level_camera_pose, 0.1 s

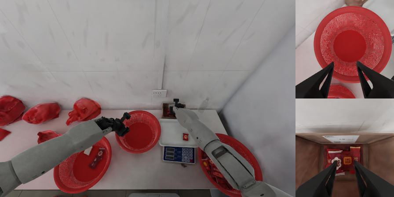R 238 839 578, 6 87 50, 100 -2 -8, 46. L -156 722 359, 35 87 35, 71 0 -71, 61. Base. Camera 912, 0 75 66, 100 0 0
R560710395506587550600498492046 L461681340535587535571500429061 B500500500

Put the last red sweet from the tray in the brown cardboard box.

R559702395506586551600499491047
